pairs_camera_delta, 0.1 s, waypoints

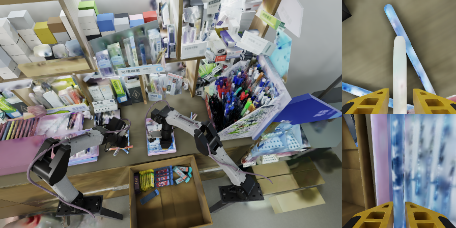R -40 188 1032, -13 85 51, -13 -53 84, 9. L -282 162 1050, 10 28 95, 94 27 -18, 23. Camera 997, -1 -55 -83

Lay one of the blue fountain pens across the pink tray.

R: position x=+3 y=+4 z=+4 rotation rx=+0.3 ry=-0.1 rz=+0.1 grip=-6 | L: position x=+0 y=+2 z=+1 rotation rx=-0.2 ry=+0.0 rz=+0.0 grip=+1
